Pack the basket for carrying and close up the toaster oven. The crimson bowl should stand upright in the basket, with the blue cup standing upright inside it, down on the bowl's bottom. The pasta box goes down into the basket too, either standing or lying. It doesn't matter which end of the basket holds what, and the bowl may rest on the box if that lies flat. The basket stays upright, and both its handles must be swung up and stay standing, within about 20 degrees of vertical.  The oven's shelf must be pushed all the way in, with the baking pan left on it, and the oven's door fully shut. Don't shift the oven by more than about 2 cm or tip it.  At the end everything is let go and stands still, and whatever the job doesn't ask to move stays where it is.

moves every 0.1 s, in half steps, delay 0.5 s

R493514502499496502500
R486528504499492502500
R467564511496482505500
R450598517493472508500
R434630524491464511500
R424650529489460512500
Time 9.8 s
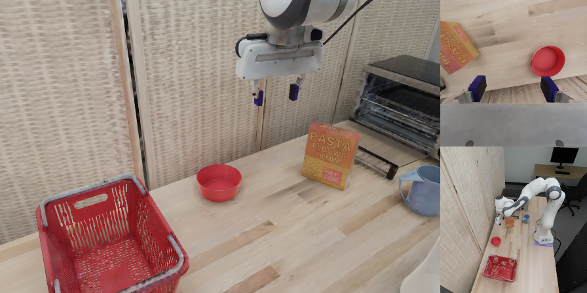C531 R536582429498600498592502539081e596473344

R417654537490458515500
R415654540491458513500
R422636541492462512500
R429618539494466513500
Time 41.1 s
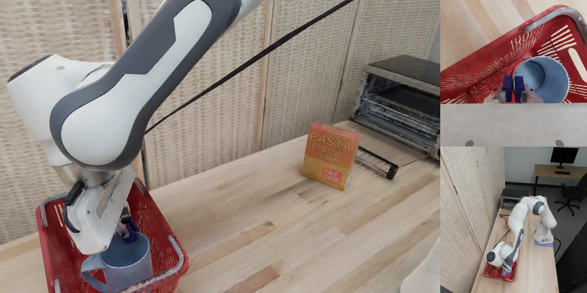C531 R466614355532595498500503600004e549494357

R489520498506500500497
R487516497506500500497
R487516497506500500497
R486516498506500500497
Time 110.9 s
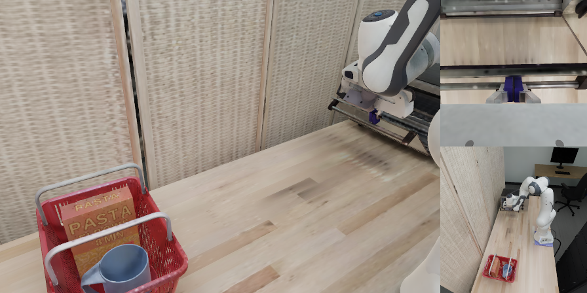C531 R618607467520597513448499585000e605481373

R537480543476494543500
R530486548480494538500
R529490549482494532500
R523496547488494526500
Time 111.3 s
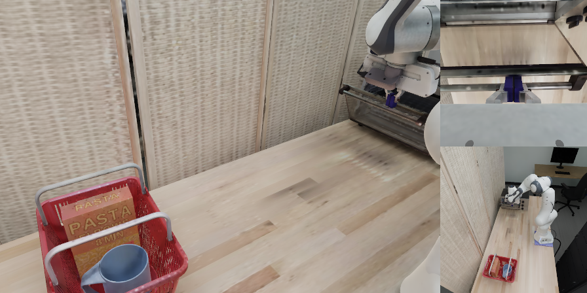C531 R628600470504600501448501586000e609481372

R518500543490494523500
R508504536493494520500
R501504533494494519500
R489506522494494516500
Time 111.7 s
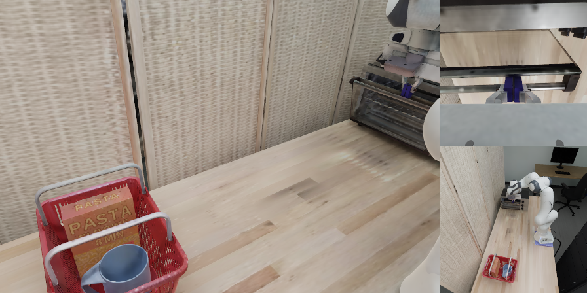C531 R638595475489599491448502586000e615485378

R477506514495496514500
R470508511497496513500
R465508507497496513500
R463508505498496511500
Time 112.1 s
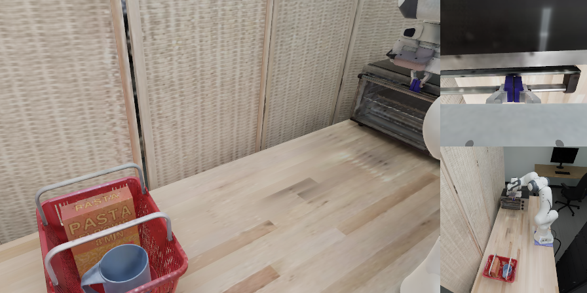C531 R645594479484598488448502585000e619489383

R463508505498496511500
R466508505499496510500
R466508505499496510500
R471506506499496507500
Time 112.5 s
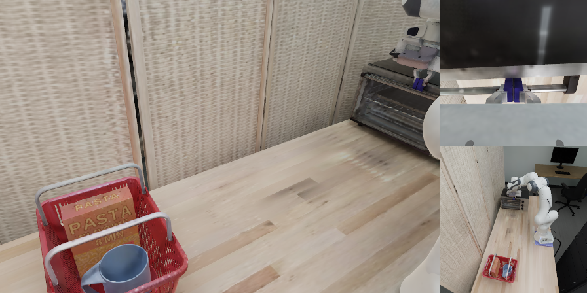C531 R647594481483598487448502585000e621491385

R473506506499498507500
R475506507500498506500
R478506507
R478506507
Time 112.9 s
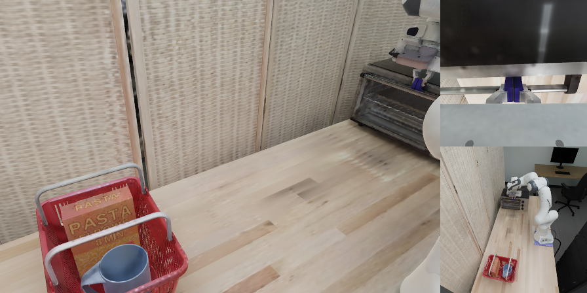C531 R646594481481597486447501585000e621491385

R479492508
R481476510
R482452508
R485430502
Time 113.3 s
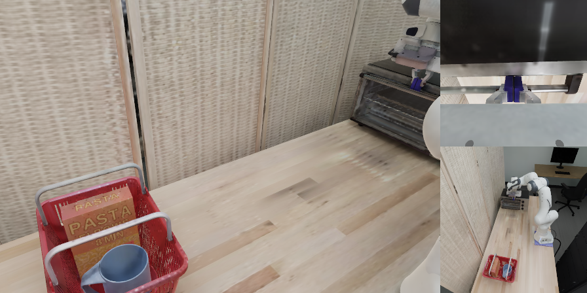C531 R645594481480597486447501585000e621491385

R475404492505498494500
R466384478510500485500
R452376463513500479540
R446376450511500475540
R452404445508502478538
R465432448507502483518
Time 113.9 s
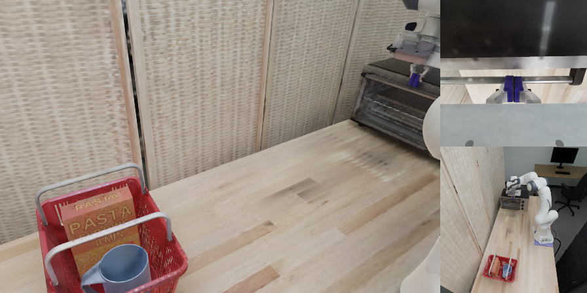C531 R644589483479597487446500584000e619489383

R482466457503502487505
R495488466504502490500
R500498476502502491500
R500500482501504493500
